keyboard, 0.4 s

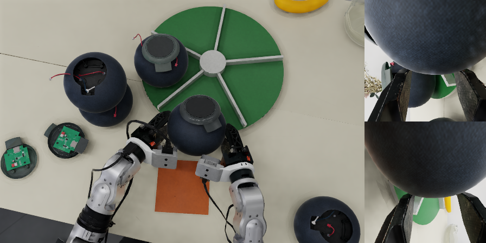R 103 743 225, -18 35 92, 9 -93 37, 42. L -37 744 258, 55 36 75, -8 92 -38, 41. Camera 842, 0 95 33, 100 0 0

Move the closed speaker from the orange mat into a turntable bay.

R> d15 w62 L> d15 f1 w61 x1
